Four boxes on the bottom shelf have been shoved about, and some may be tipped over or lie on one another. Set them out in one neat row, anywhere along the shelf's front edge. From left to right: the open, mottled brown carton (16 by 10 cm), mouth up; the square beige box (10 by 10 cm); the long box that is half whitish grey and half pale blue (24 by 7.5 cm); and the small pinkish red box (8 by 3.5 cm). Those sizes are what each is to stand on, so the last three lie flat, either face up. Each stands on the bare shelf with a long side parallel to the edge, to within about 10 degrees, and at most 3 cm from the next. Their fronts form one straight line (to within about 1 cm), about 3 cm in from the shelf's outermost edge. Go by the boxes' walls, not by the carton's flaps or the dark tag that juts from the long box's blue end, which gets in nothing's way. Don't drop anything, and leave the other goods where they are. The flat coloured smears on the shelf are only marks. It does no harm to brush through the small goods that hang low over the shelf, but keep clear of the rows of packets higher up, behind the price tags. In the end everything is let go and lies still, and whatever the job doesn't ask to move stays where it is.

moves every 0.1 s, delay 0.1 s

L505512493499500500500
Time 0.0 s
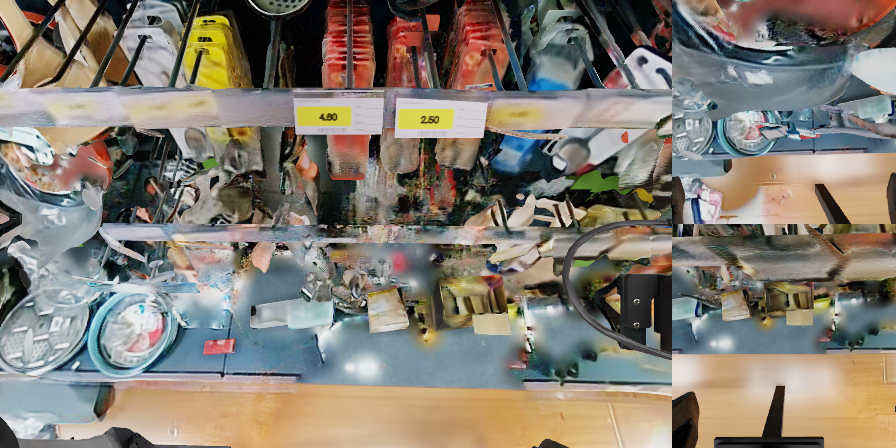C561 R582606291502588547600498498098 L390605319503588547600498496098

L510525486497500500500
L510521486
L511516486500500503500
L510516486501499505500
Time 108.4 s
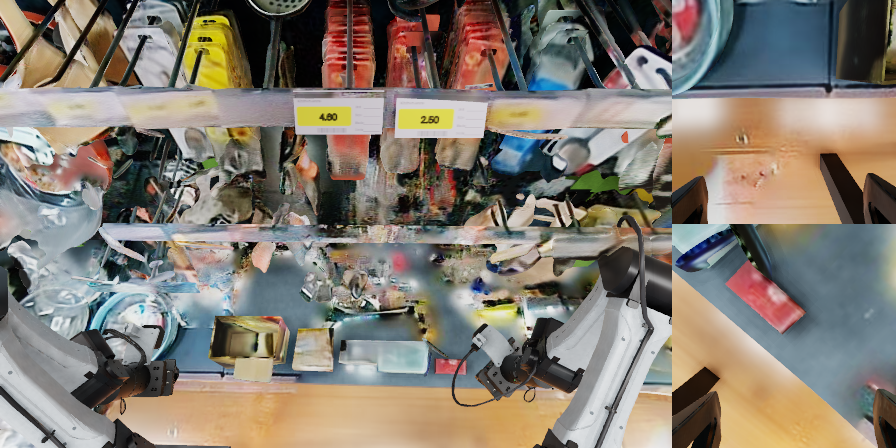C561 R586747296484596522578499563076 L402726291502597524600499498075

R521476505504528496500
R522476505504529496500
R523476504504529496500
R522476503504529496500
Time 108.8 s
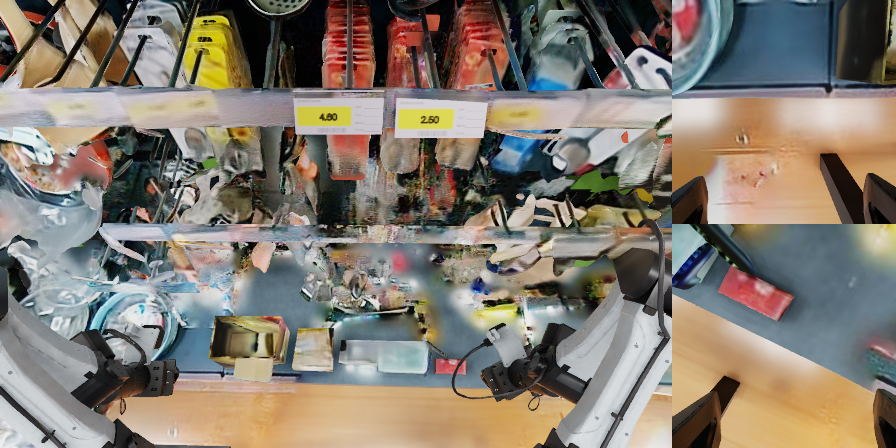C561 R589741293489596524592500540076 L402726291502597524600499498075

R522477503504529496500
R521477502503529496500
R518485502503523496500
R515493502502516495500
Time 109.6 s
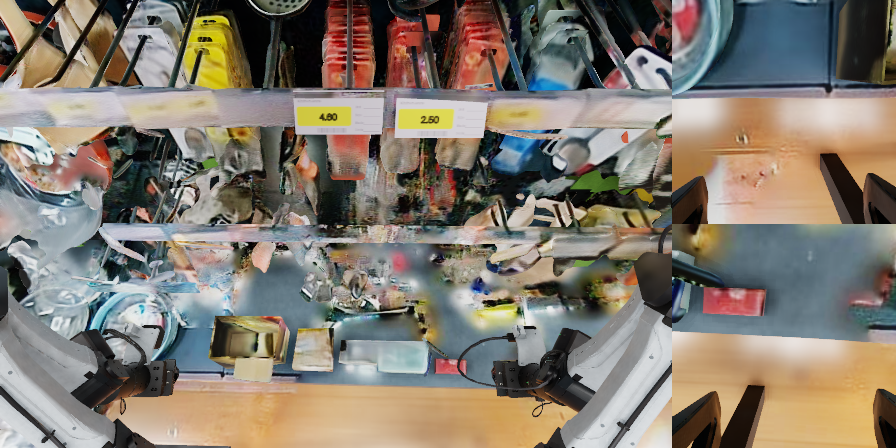C561 R593735290498597525600501502076 L402726291502597524600499498075

R507502499500505496500
R508500502501503496500
R508500502502502496500
R508499502502501496500
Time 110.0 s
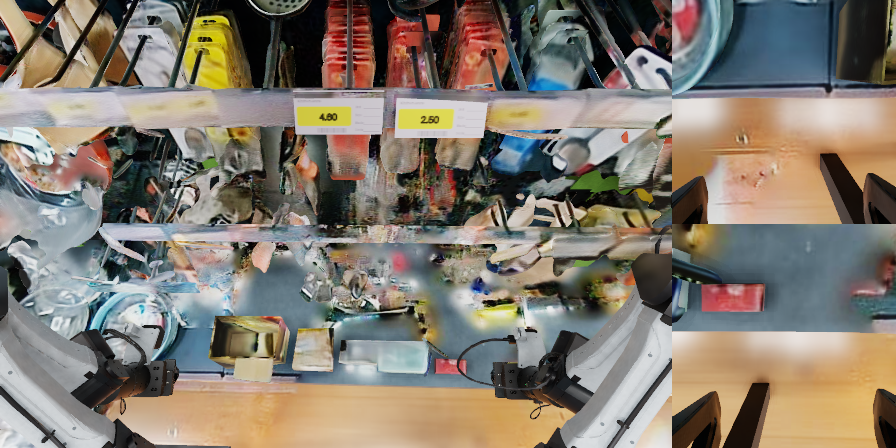C561 R592736289499597524600502498076 L402726291502597524600499498075

R507499502502501496500
R507499503501500496500
R506499502501500496500
R506499502501500496500
R507499502501500496500
R507499502501500496500
R506499502501500496500
R506499502501500496500
R506499502501500496500
R507499502501500496500
R507499502501500496500
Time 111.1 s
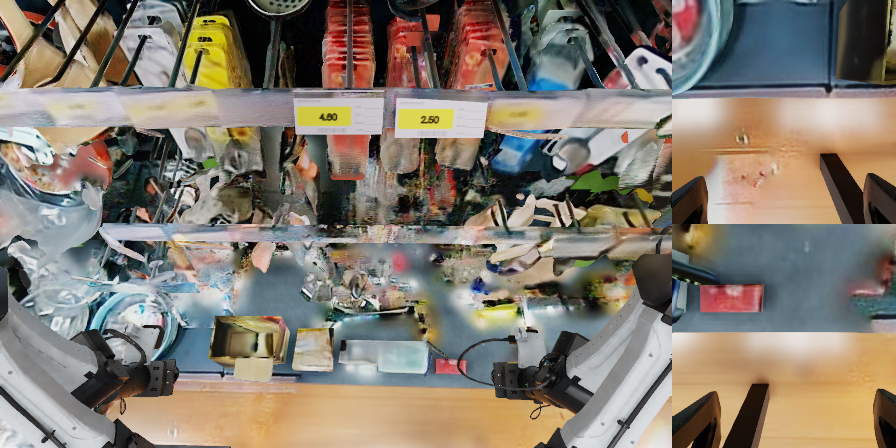C561 R593736289499597524600501498076 L402726291502597524600499498075

R506499502501500497500
R505499502501500497500
R505499502501500497500
R505499502501500497500
R505499502501500497500
R505499503501500497500
R504499502501500497500
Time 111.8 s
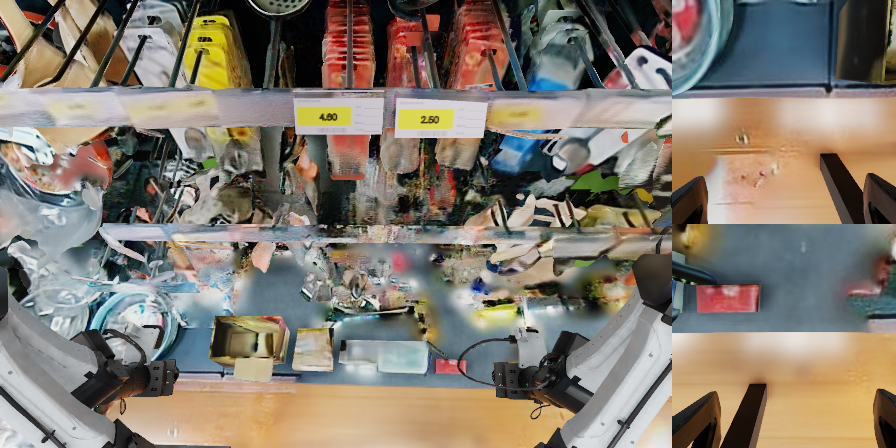C561 R593736289500597524600500497076 L402726291502597524600499498075

R503499502
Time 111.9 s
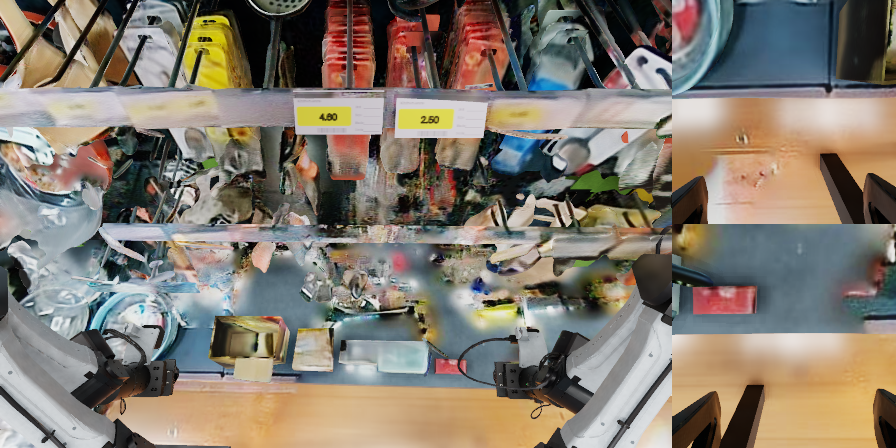C561 R594736289501597524600499497076 L402726291502597524600499498075

done
